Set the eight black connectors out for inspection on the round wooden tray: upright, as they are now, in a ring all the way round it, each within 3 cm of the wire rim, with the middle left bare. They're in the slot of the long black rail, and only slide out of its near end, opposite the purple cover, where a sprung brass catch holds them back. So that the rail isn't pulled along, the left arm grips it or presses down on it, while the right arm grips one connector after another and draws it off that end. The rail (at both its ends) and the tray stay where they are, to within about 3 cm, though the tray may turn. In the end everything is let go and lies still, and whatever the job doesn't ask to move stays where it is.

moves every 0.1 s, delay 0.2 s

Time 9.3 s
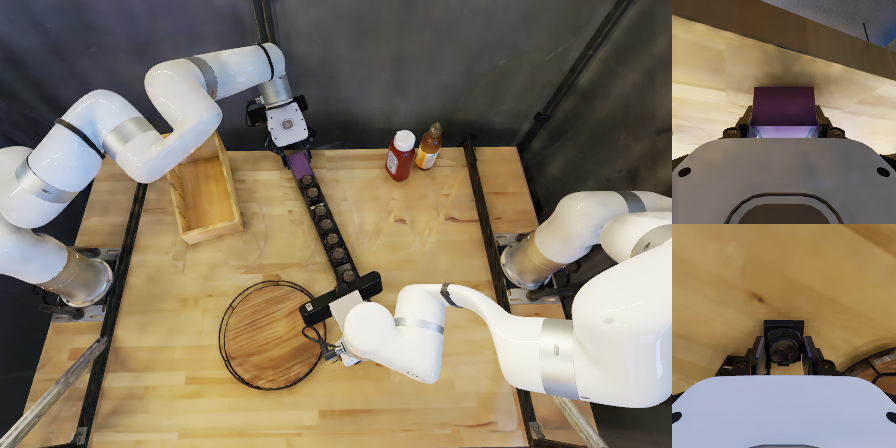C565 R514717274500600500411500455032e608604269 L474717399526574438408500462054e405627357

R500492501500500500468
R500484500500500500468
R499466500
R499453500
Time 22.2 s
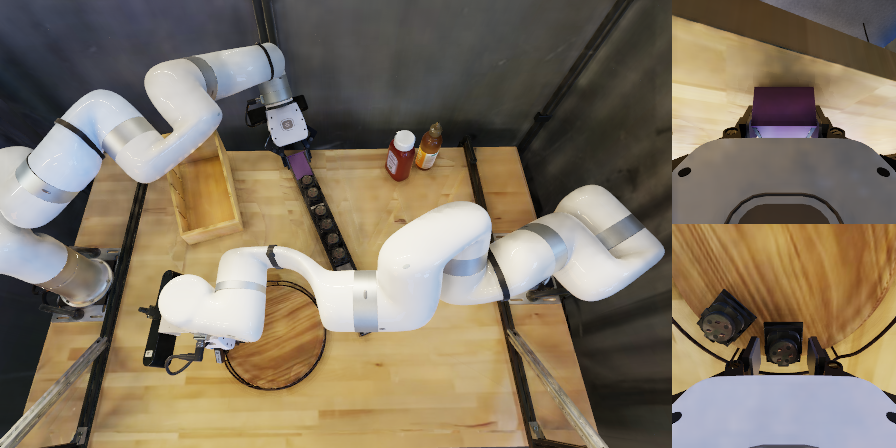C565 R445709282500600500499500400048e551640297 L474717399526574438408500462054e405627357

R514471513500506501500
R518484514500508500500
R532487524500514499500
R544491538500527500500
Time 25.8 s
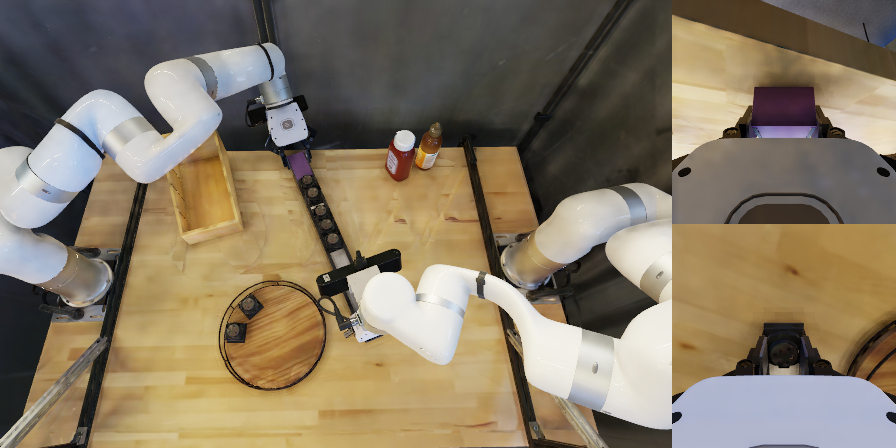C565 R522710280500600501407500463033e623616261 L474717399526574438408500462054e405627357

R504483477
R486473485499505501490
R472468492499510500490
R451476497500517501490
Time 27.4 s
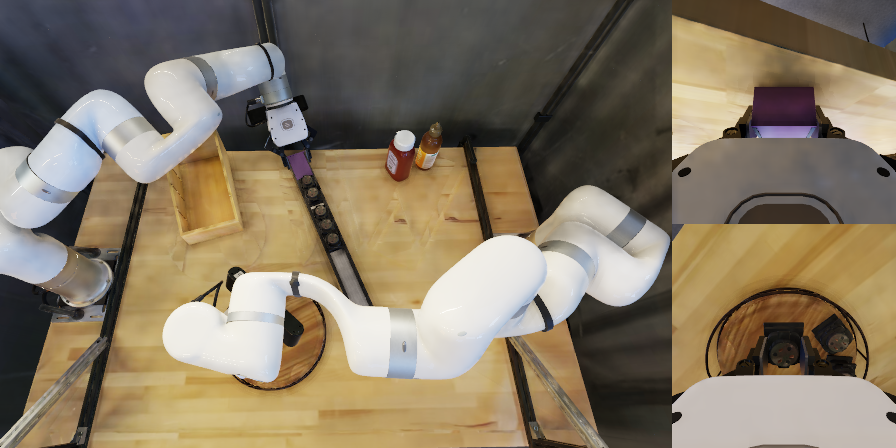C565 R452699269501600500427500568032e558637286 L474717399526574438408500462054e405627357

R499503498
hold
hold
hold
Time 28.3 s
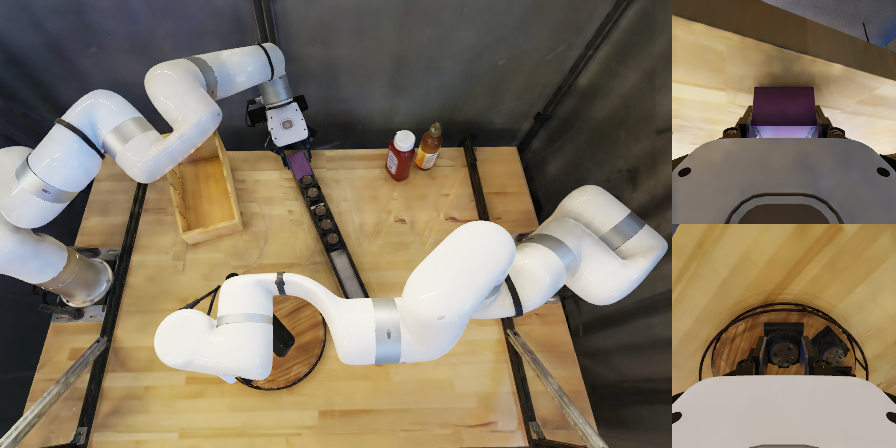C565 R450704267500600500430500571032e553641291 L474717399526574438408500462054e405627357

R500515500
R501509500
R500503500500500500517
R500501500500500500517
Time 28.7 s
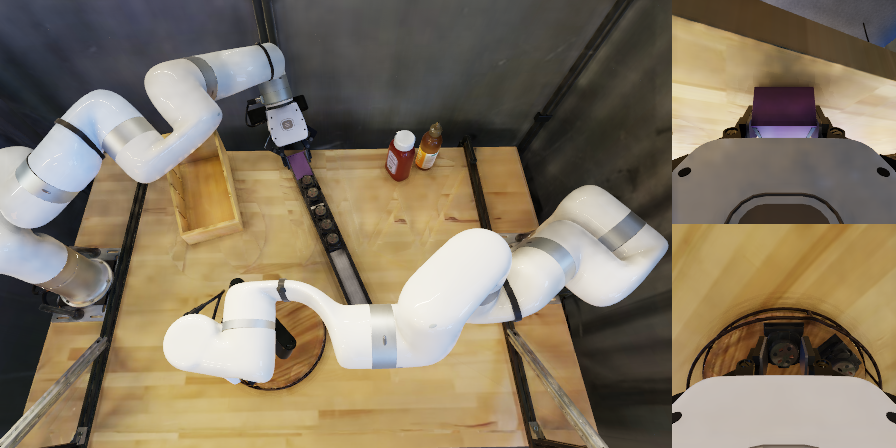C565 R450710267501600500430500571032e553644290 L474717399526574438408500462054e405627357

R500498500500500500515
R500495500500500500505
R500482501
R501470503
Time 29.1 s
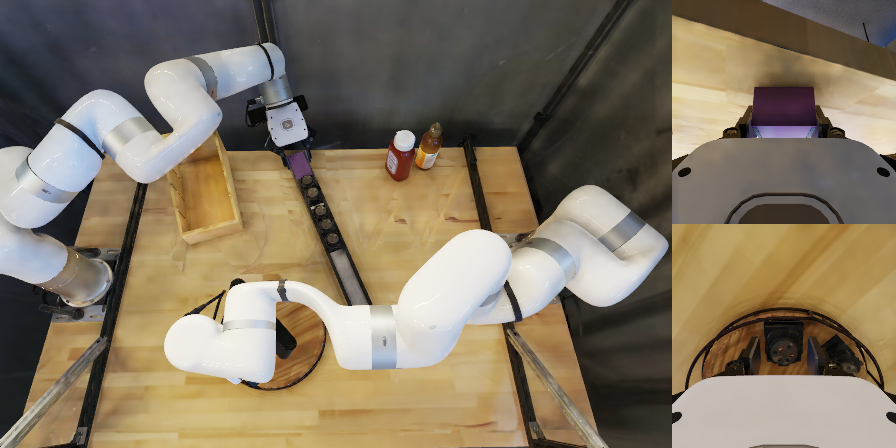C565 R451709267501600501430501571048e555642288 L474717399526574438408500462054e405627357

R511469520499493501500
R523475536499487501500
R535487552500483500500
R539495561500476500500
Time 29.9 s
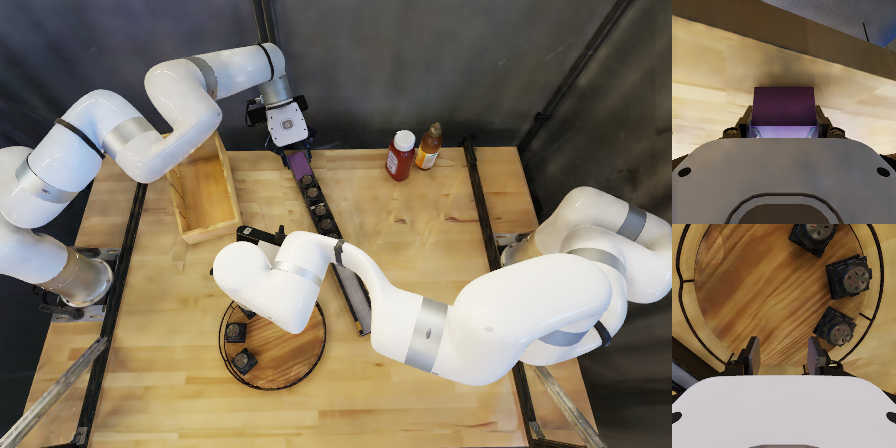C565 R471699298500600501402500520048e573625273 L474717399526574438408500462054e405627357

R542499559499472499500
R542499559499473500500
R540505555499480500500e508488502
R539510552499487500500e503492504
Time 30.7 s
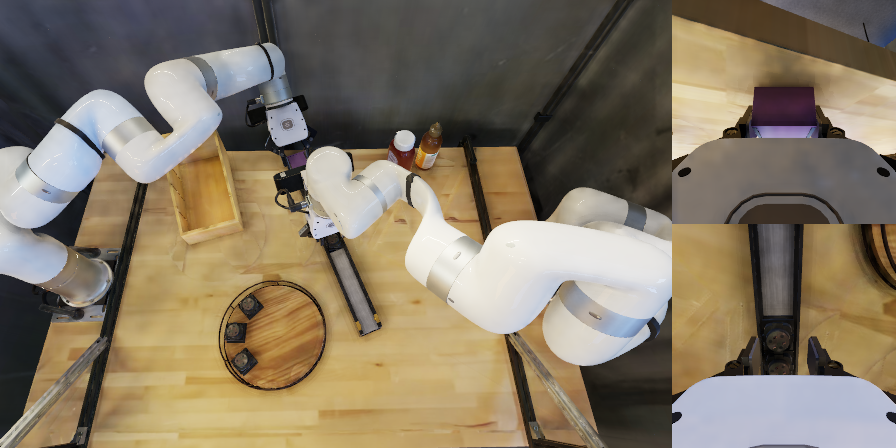C565 R498705337499600500407499462048e580616273 L474717399526574438408500462054e405627357

R501509500
R500503500
hold
hold
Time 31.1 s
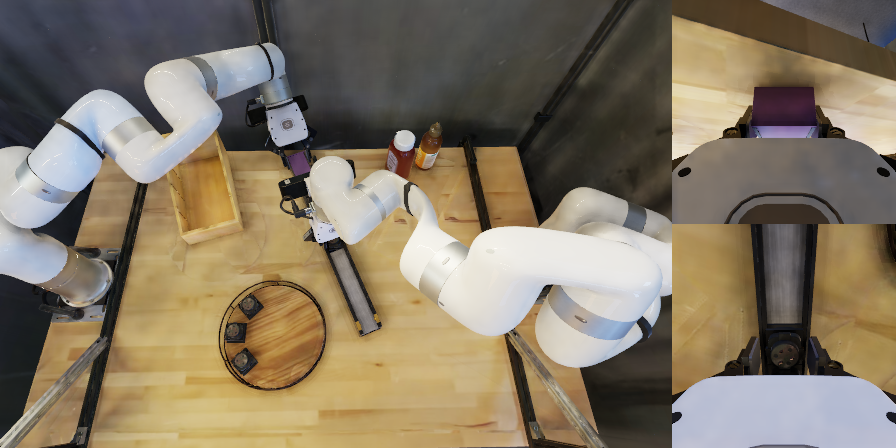C565 R499710338500600500407500462048e579618273 L474717399526574438408500462054e405627357

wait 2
R500500500500500500460
R500500499500500500460
R501499497500500500463
R502498495500499500468
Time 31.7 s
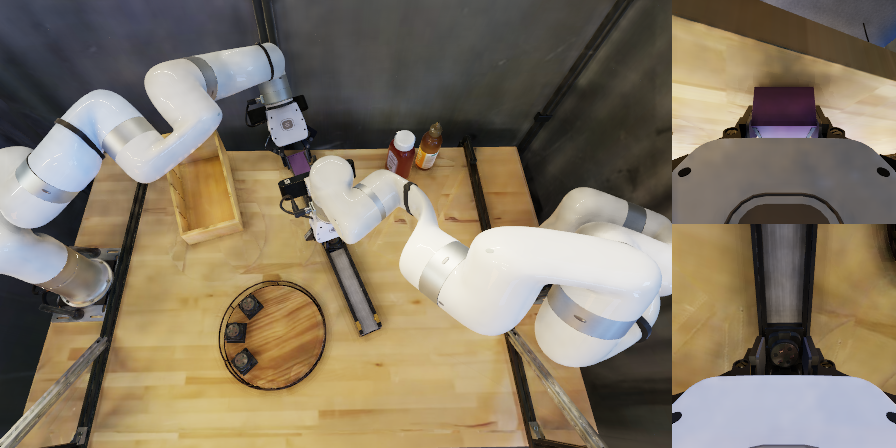C565 R499710338500600500407500462032e579618272 L474717399526574438408500462054e405627357

R507499483500499500468
R512499472500500500468
R518499455
R522499446
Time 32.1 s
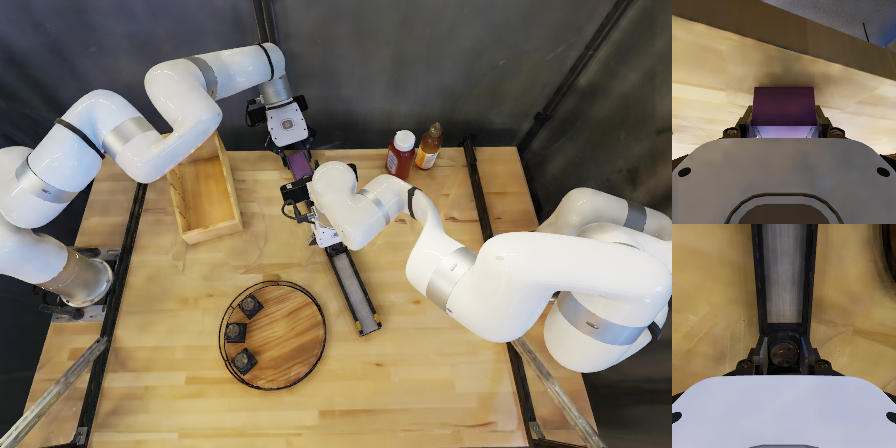C565 R502710328500600501407501462032e587617268 L474717399526574438408500462054e405627357

R524499440
R525499441
R523499445
R521499450
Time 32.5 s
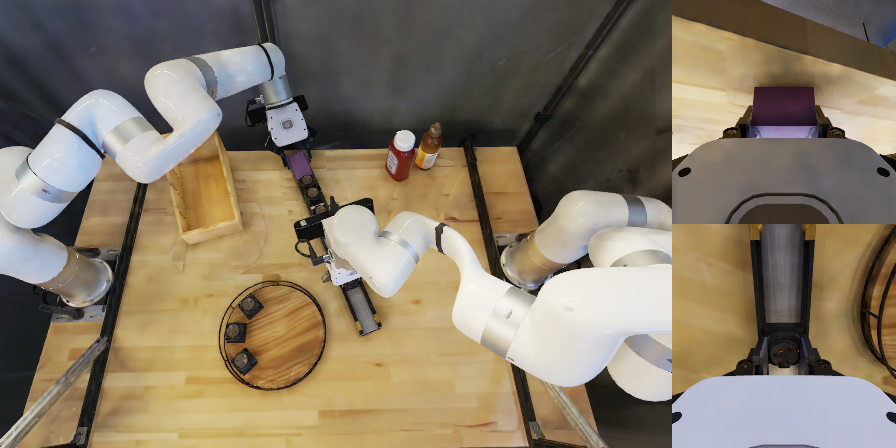C565 R511710307500600500407500462032e602616263 L474717399526574438408500462054e405627357

R516499461
R513499469
R512499473
R512500470
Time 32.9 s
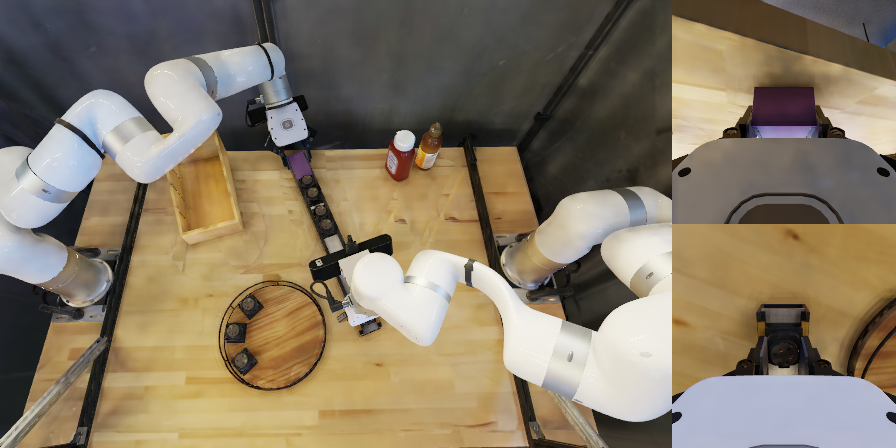C565 R518710290500600501407500463032e617617260 L474717399526574438408500462054e405627357

R512500470
R511500472
R508492474
R505483477
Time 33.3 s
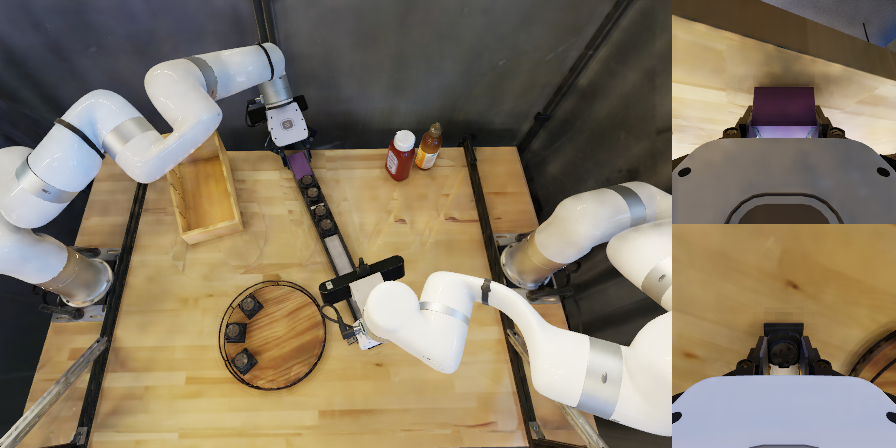C565 R523710278500600500407500462032e624617260 L474717399526574438408500462054e405627357

R487473484500502501490
R472468490499504501490
R452476491499507501490
R440487488500509501490
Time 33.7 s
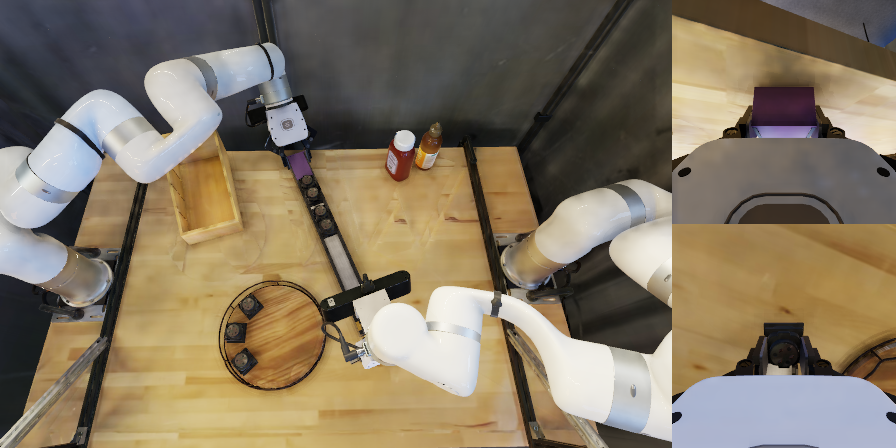C565 R520701271501600501406501465033e621617260 L474717399526574438408500462054e405627357

R437496487501509500490
R437500485500509500490
R436501486500509500490
R437501486500509500490
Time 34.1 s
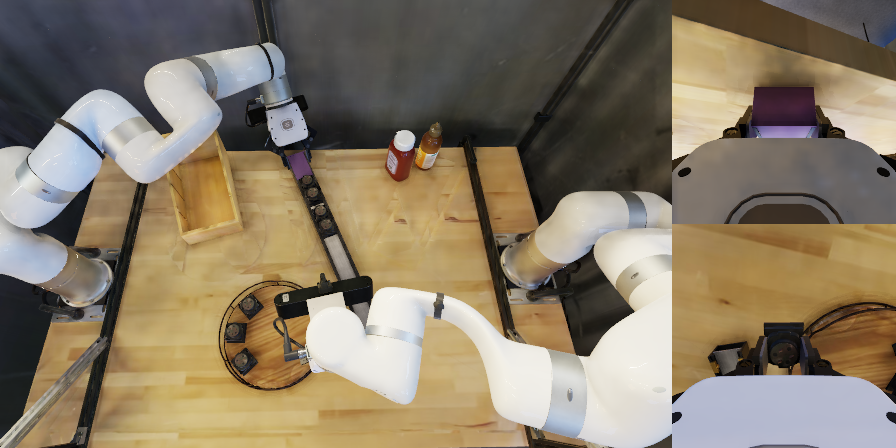C565 R494697267500600500402500481033e600621262 L474717399526574438408500462054e405627357

R441503486500508501490
R445505487501508501490
R465509490501506500490
R482513494500503500490
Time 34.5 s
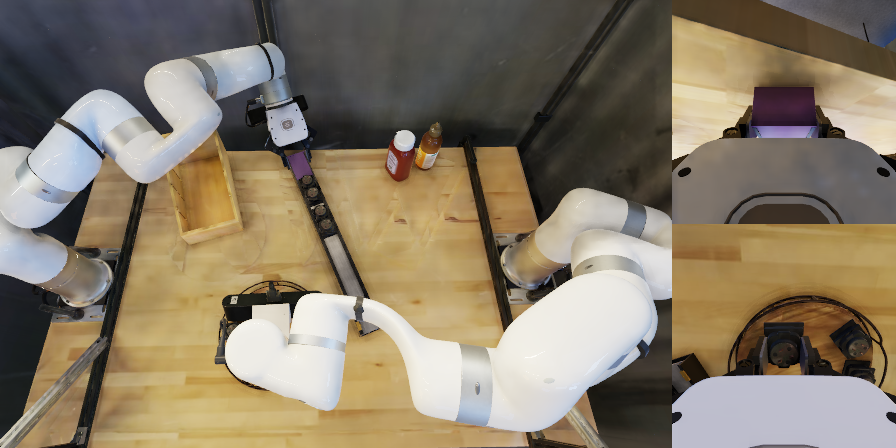C565 R470698262500600500400500498033e579628268 L474717399526574438408500462054e405627357

R495509495
R499503500
hold
hold
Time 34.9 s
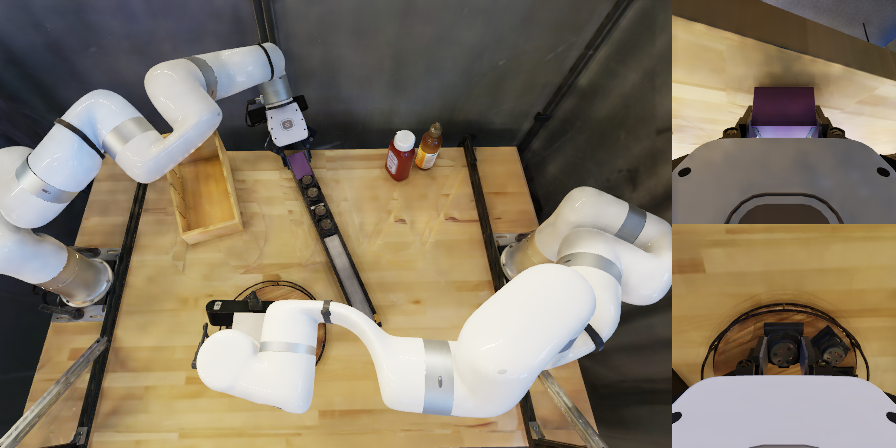C565 R466702261500600500400500501032e571632271 L474717399526574438408500462054e405627357

hold
R500507499
R499514499
R501520500
R501521501
R501515501
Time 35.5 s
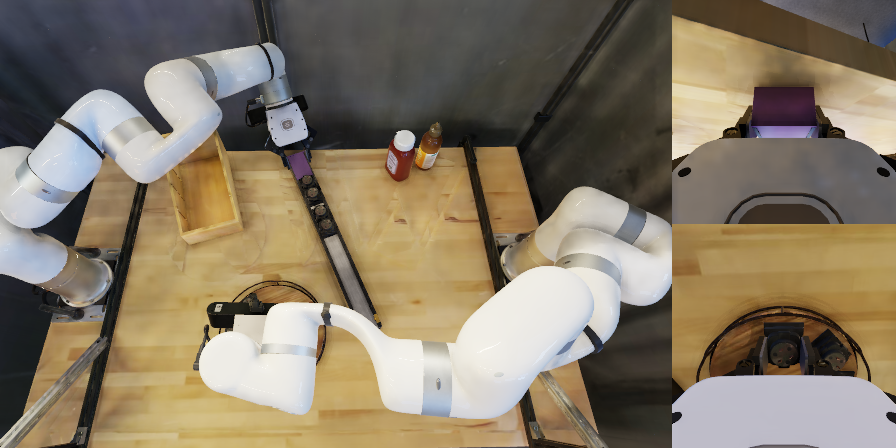C565 R465707260500600500400500500032e571634271 L474717399526574438408500462054e405627357

R501510500
R500504500500500500517
R501502500500500500517
R501498500500500500515
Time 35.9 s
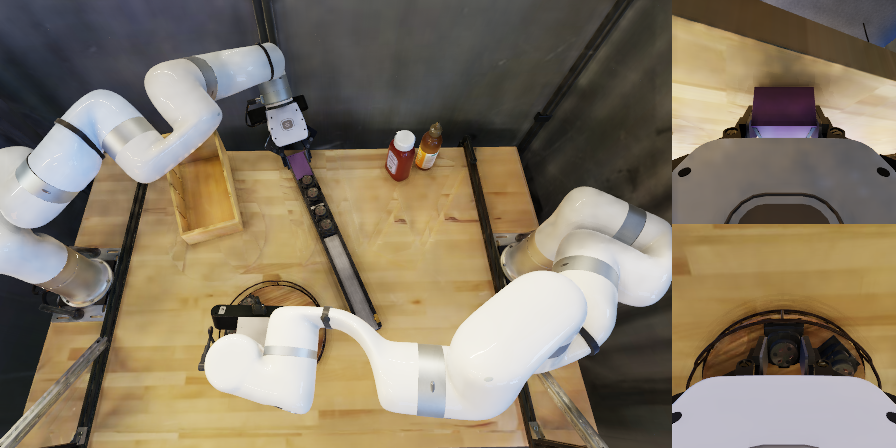C565 R465710261500600500400500501038e571636271 L474717399526574438408500462054e405627357

R500496500500500500505
R500483501
R500473502
R505470519500498501500
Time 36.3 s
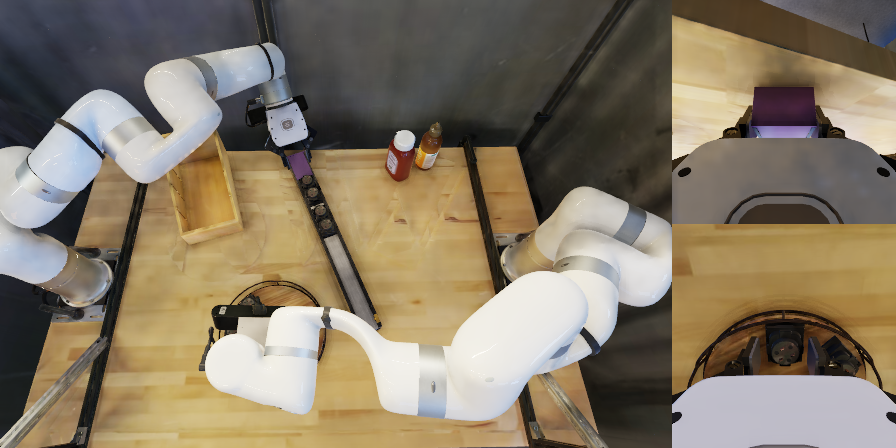C565 R466708261501600500400501501048e572634270 L474717399526574438408500462054e405627357

R511476536500496500500
R517486554500496500500
R520494562500494500500
R524499564500494499500
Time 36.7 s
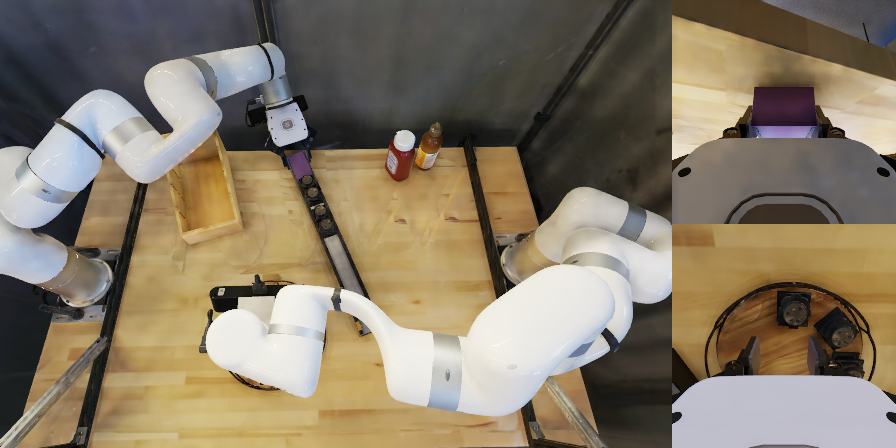C565 R469698273500600501400500492048e575628270 L474717399526574438408500462054e405627357

R523500565500494500500
R523500564499494500500
R523500564499494499500
R523499564500493500500
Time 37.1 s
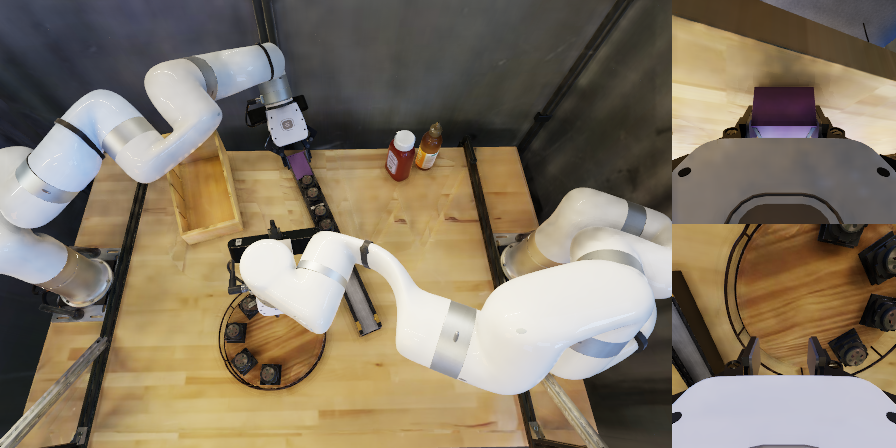C565 R478699299500600500402500480048e580622270 L474717399526574438408500462054e405627357

R523499563500493500500
R523500563500494500500
R522500564500494500500
R522506559499495500500
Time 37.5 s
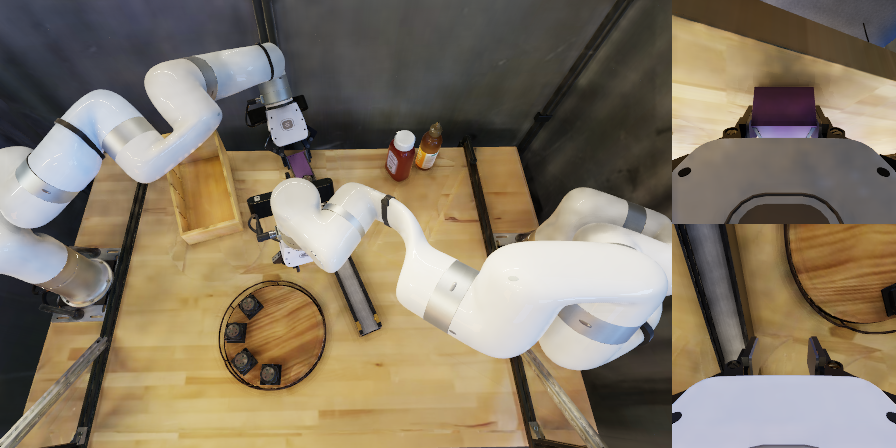C565 R487698325500600501406500467048e578617273 L474717399526574438408500462054e405627357

R520512554499497500500
R514522533e487508507
R507528514e489513501
R504525504
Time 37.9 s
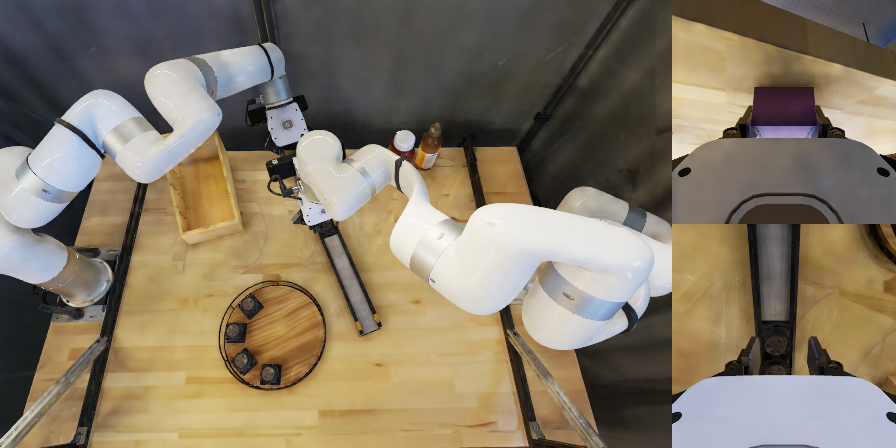C565 R494702347499600500408499462048e574616278 L474717399526574438408500462054e405627357

R503518502
R501509500
R501503499
hold
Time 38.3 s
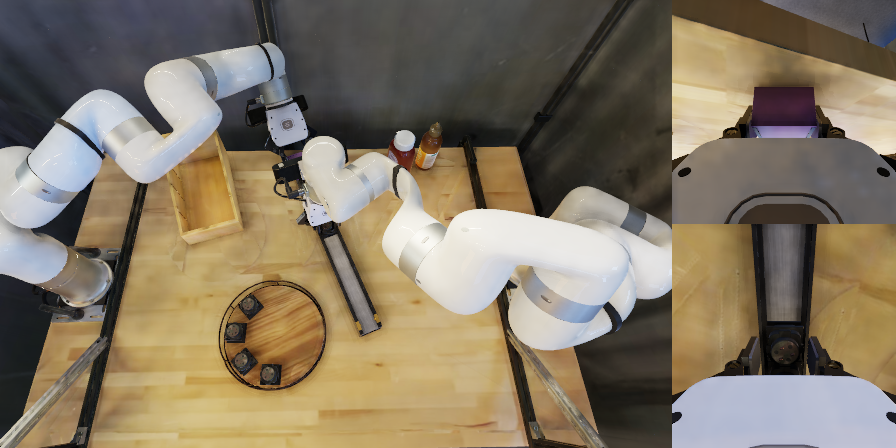C565 R495710347500600500408500462048e571619278 L474717399526574438408500462054e405627357

hold
R500500500500500500460
R500500500500500500460
R501499498500500500462
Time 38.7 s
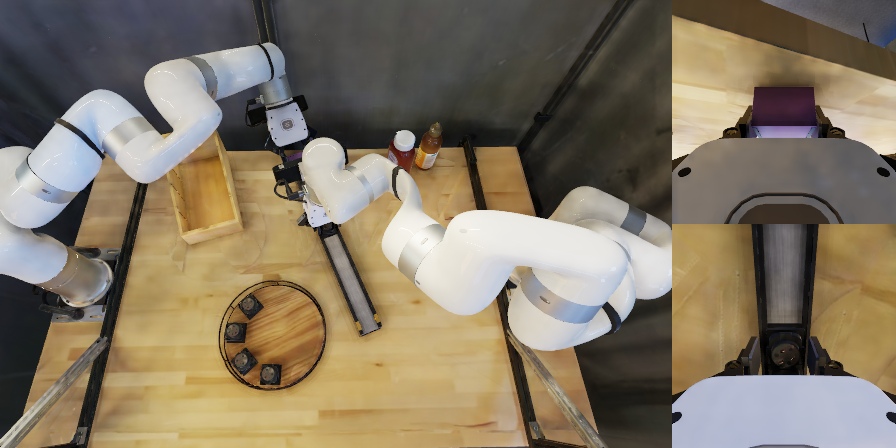C565 R495710347500600500408500462035e572619278 L474717399526574438408500462054e405627357

R502498495500500500468
R506498484500500500468
R511499473500500500468
R517500457
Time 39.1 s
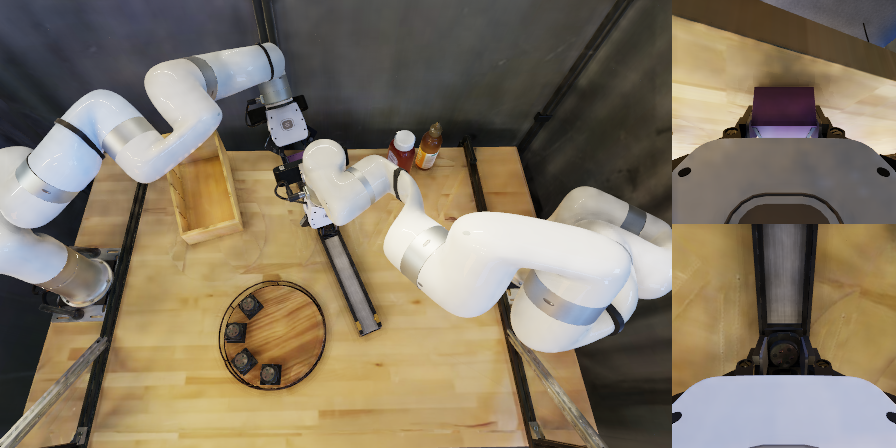C565 R496710343500600500408500462033e577619274 L474717399526574438408500462054e405627357

R522500447
R524499442
R525499443
R524499442
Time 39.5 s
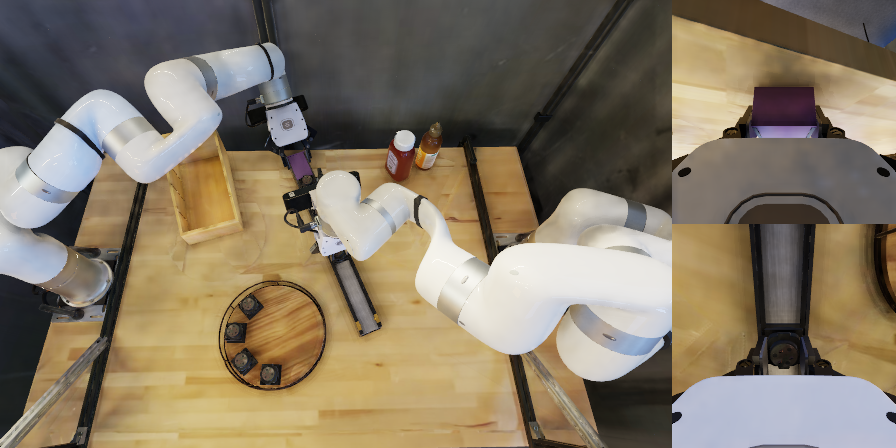C565 R505710321500600500407500462033e592617266 L474717399526574438408500462054e405627357

R524500442
R522500448
R519500454
R515499464
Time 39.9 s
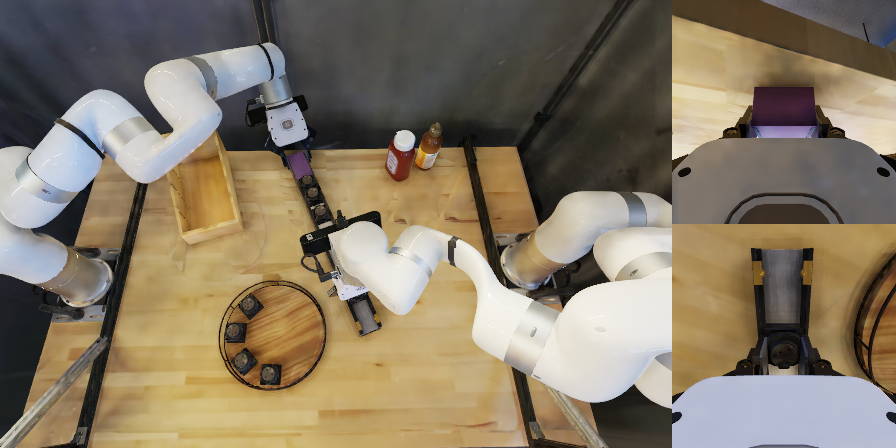C565 R514710300500600500407500462033e608617261 L474717399526574438408500462054e405627357

R512499470
R511500474
R511500471
R511500471
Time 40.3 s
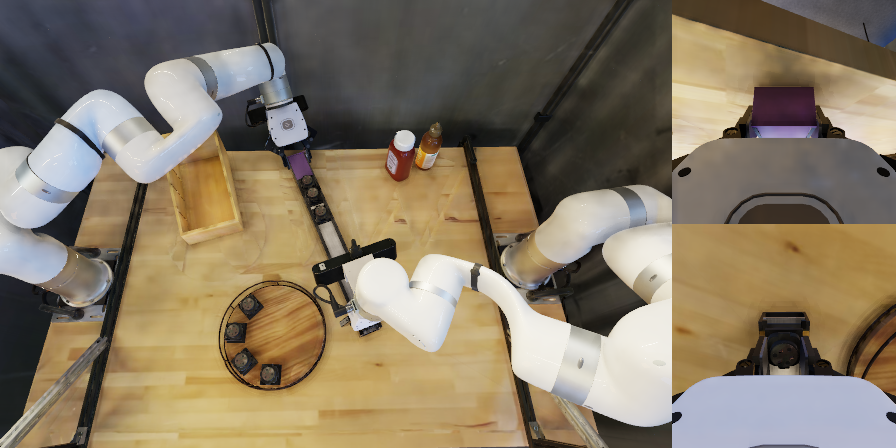C565 R520709287500600500407500462032e619618259 L474717398526574438408500462054e405627357

R511500472
R508490475
R504481477
R484472492500502501490
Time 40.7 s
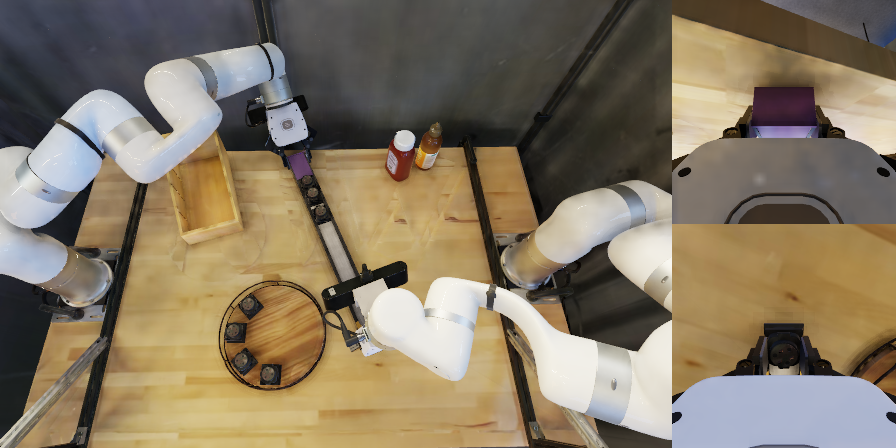C565 R525708275501600500408501462032e624618259 L474717399526574438408500462054e405627357

R469469506500504500490
R450478523500508501490
R441489529500509501490
R440498534500510500490
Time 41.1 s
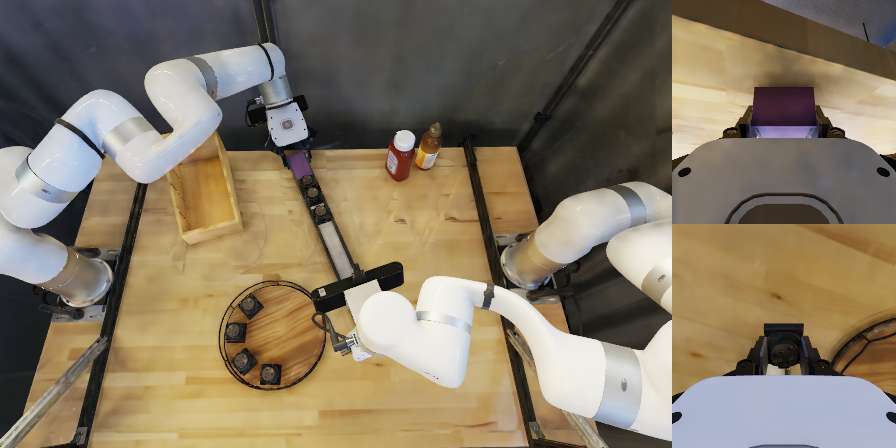C565 R513698277500600500405500468032e616617261 L474717399526574438408500462054e405627357

R440500533500510500490
R440501533500511500490
R439501532500510500490
R442503531500509500490
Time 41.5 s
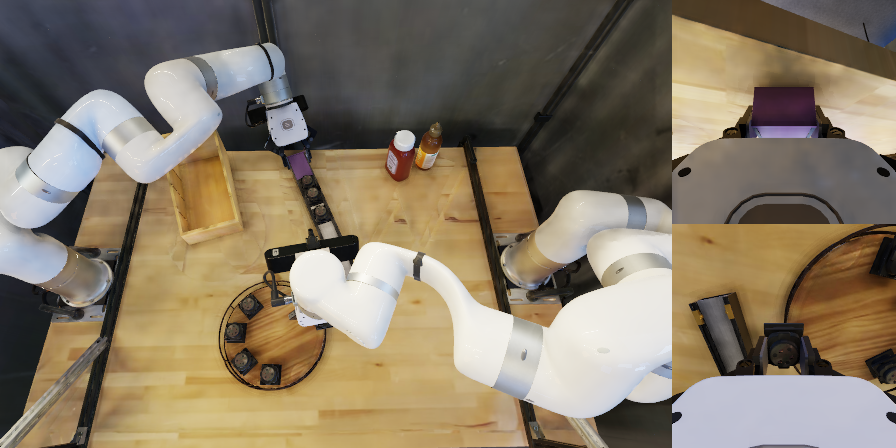C565 R488697292500600500401500485032e591620265 L474717399526574438408500462054e405627357

R445505529500509500490
R464510518500507500490
R481515508500504500490
R494511500
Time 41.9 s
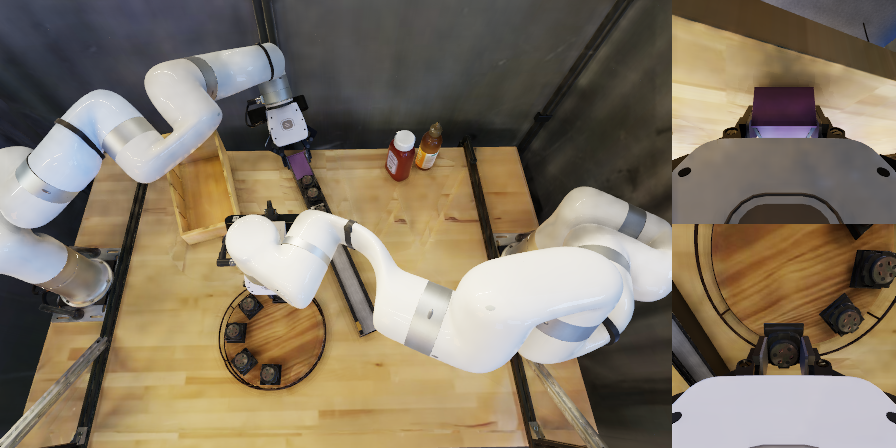C565 R467699304500600500400500499032e571625274 L474717399526574438408500462054e405627357

R498504501
hold
hold
hold
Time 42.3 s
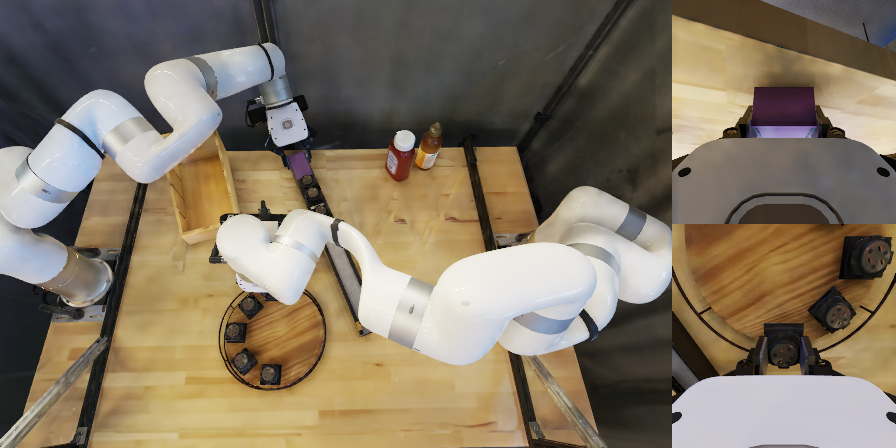C565 R466701304500600500400500500032e568627277 L474717399526574438408500462054e405627357

hold
R500508500
R500515500
R502520500
R502520500
R501515500
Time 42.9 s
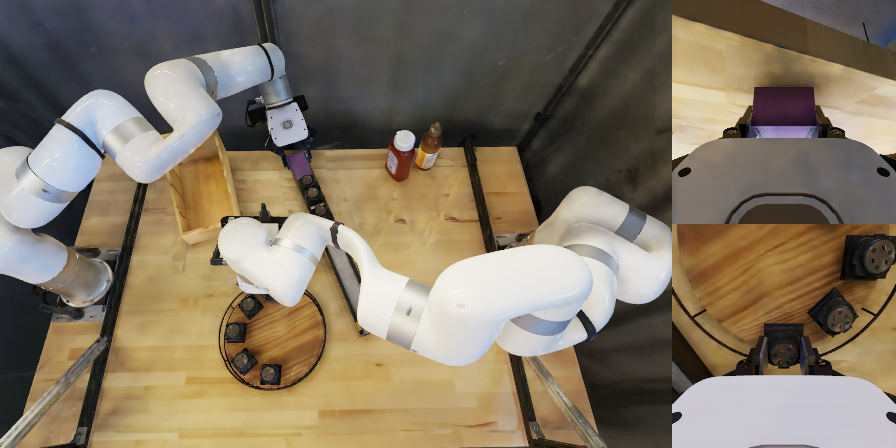C565 R465707304500600500400500500032e568629276 L474717399526574438408500462054e405627357

R501510500
R500504500500500500517
R500502500500500500517
R500499500500500500515
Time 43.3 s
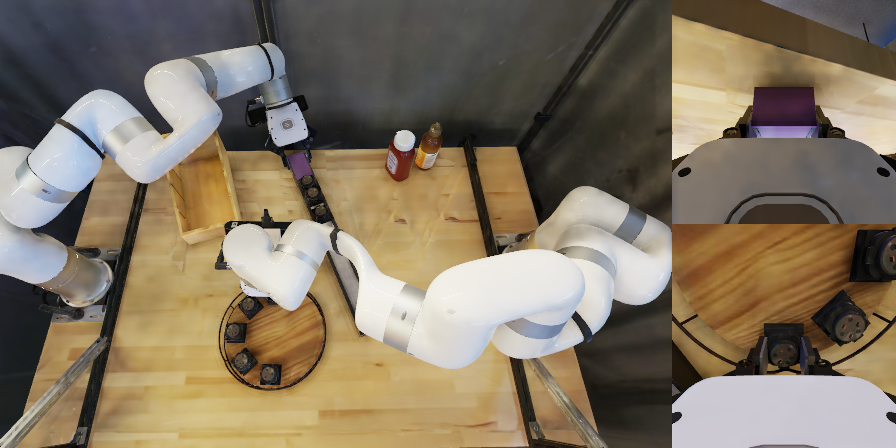C565 R466710304500600500400500500038e567631276 L474717399526574438408500462054e405627357

R500496500500500500505
R501483502
R501470504
R509470523500497501500
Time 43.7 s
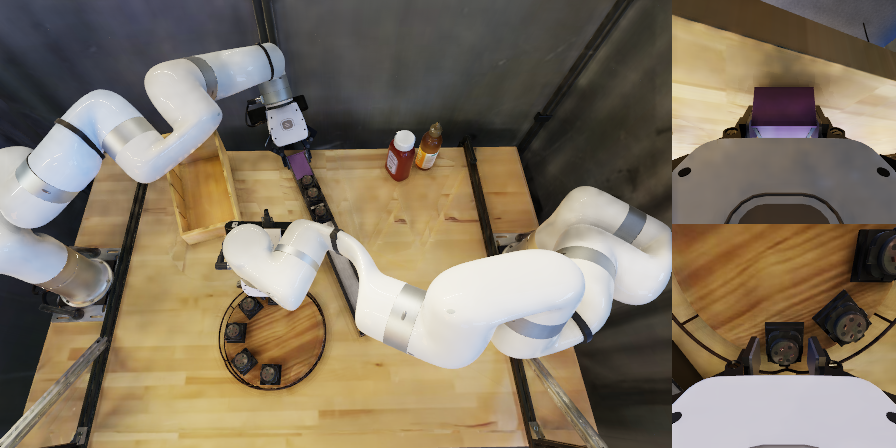C565 R466708304501600500400501500048e568629276 L474717399526574438408500462054e405627357

R519476542500493501500
R528488558500490500500
R530495563500486500500
R533500565500485500500
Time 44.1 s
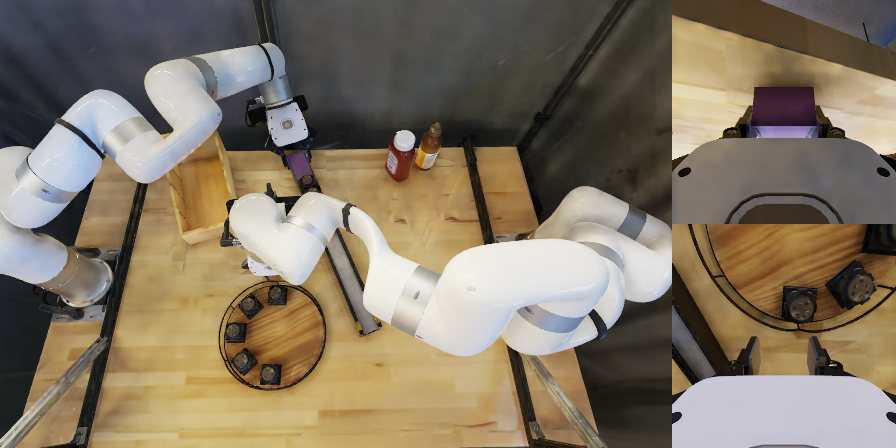C565 R472698319500600501401500487048e570623277 L474717399526574438408500462054e405627357

R532499565499485500500
R532504563499490500500
R530509561500493500500
R521520539500497499500
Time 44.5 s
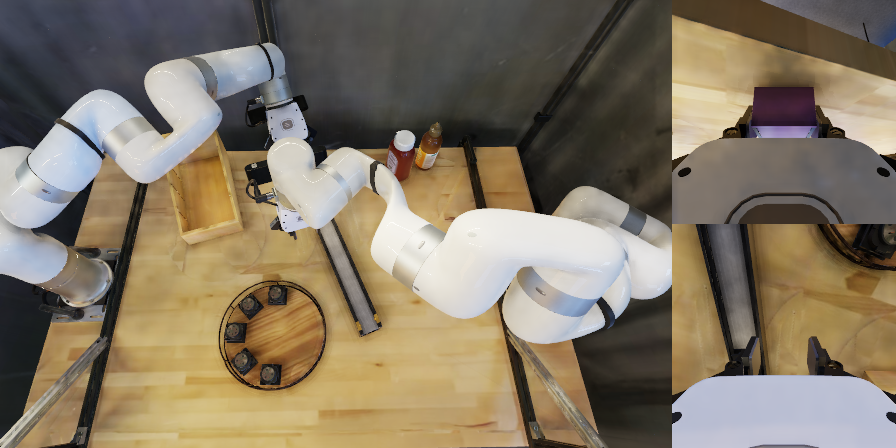C565 R485699346500600501407500464048e569619281 L474717399526574438408500462054e405627357

R512529520
R505528505
R504520501
R501509499
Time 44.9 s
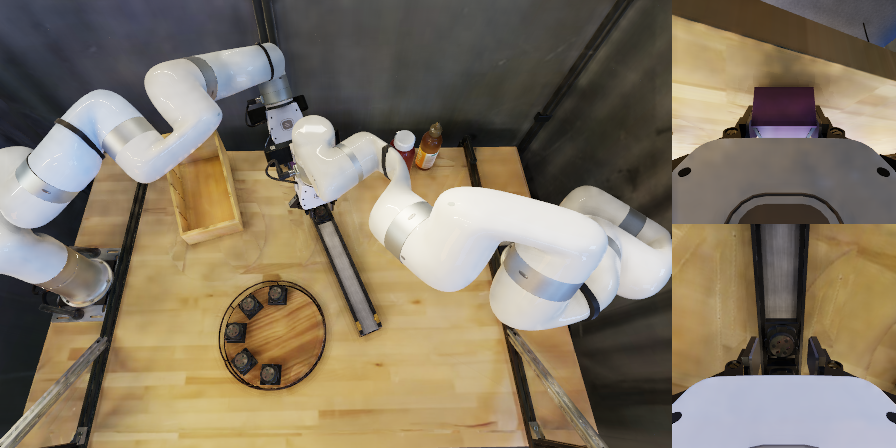C565 R491708357500600500407500462048e566619284 L474717399526574438408500462054e405627357

R501504500
hold
hold
hold
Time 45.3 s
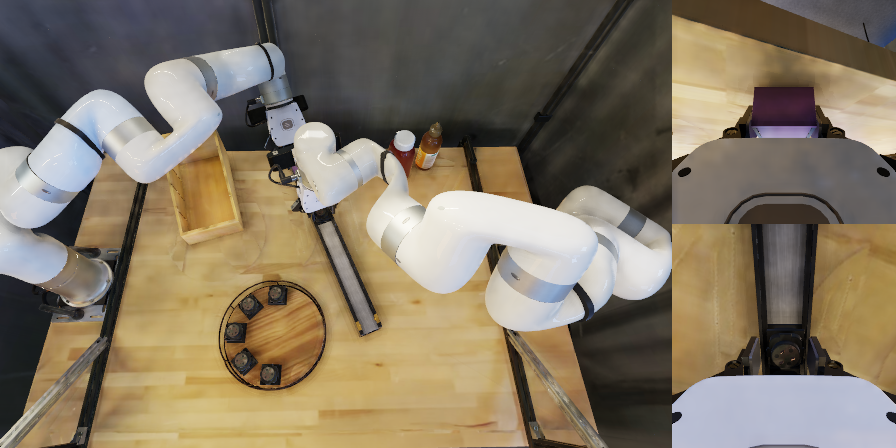C565 R491710357500600500407501462048e565620284 L474717399526574438408500462054e405627357

hold
R500500499500500500460
R500500499500500500460
R501499497500500500463
R502498495500500500468
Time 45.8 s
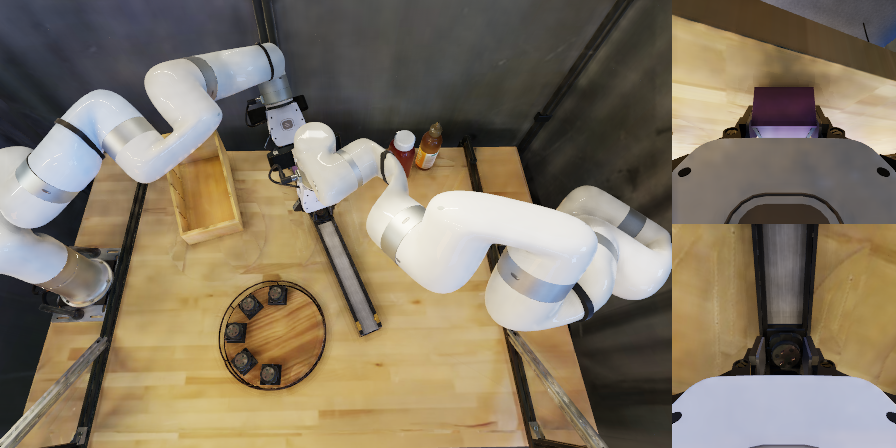C565 R491710357500600500407501462032e565620284 L474717399526574438408500462054e405627357

R506498484500500500468
R510498475500500501468
R517499459
R522499449
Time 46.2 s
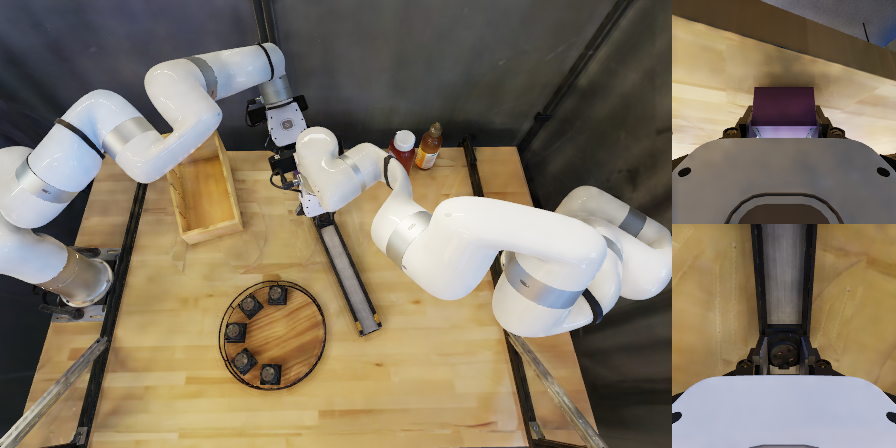C565 R494710348500600501408500462033e572619278 L474717399526574438408500462054e405627357

R523499443
R524499444
R524499444
R524499444
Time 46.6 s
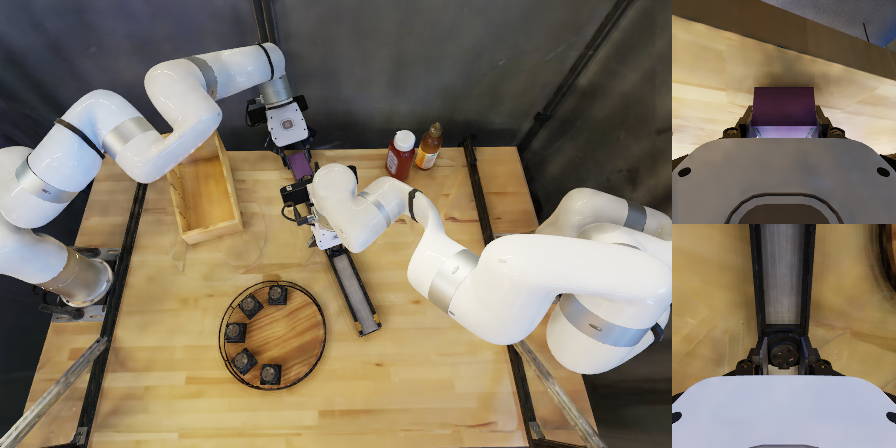C565 R502710328500600501407500462033e587617269 L474717399526574438408500462054e405627357

R524499444
R524499444
R521499451
R517499458
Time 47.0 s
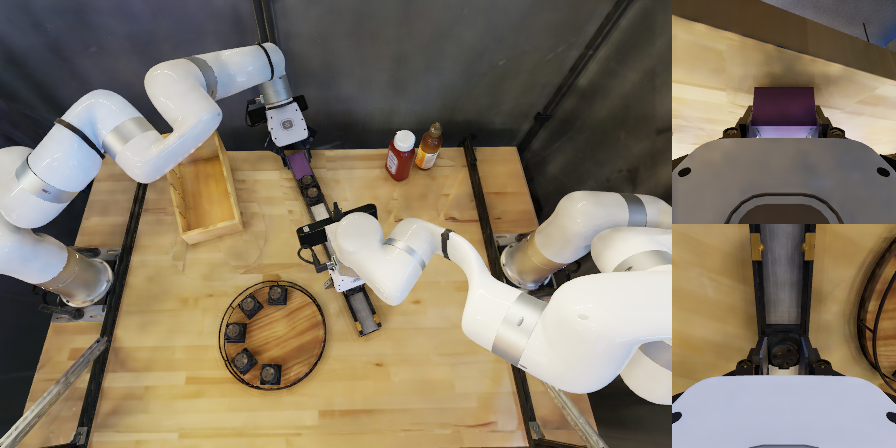C565 R512710304500600500407500463033e605616262 L474717399526574438408500462054e405627357

R514499467
R512499472
R511499474
R511500472
